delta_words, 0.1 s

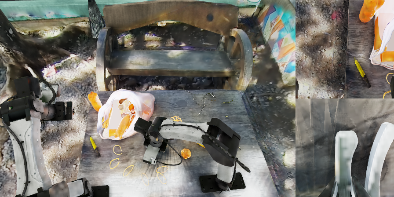R 18 897 280, -4 100 -3, -95 -3 32, 15. L -363 631 344, -5 89 45, 100 2 8, 98. Camera 929, -2 84 54, 100 2 0

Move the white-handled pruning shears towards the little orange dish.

R right 9 down 15 near 7 tipnear 2 ccw 1 tipright 2 close 15 L right 0
